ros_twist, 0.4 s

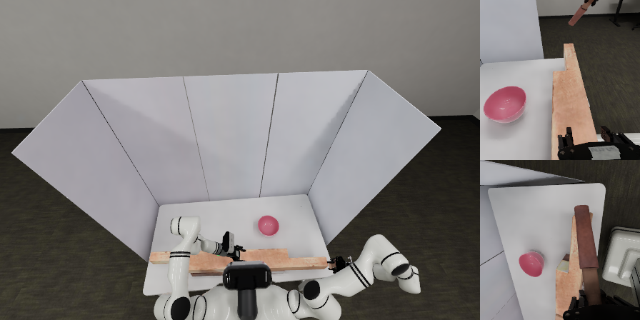R 157 -433 345, 32 46 -83, -93 -4 -38, 24. L 252 -8 241, -2 -71 -70, -100 2 0, 51. Camera -77 34 1421, 66 -4 -75, -5 -100 1

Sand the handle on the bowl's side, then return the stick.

right_twist: {linear: {x: 0.004, y: 0.004, z: 0.010}, angular: {x: -0.07, y: 0.04, z: 0.13}}
right_gripper: {position: 0.000}
left_twist: {linear: {x: 0.000, y: 0.000, z: 0.000}, angular: {x: 0.00, y: 0.00, z: 0.00}}
left_gripper: {position: 0.051}
